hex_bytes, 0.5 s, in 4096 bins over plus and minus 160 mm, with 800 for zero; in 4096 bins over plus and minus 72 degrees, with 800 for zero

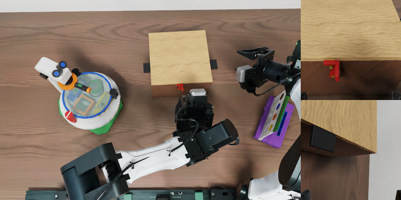R 268 727 399, -66 47 58, -7 -81 58, 60. L 106 745 276, -4 41 91, 100 0 5, 60. Camera 914, -2 94 35, 100 2 0

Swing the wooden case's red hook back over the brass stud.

8077FF7FE80080580257781B80C7F97FE8017F757D
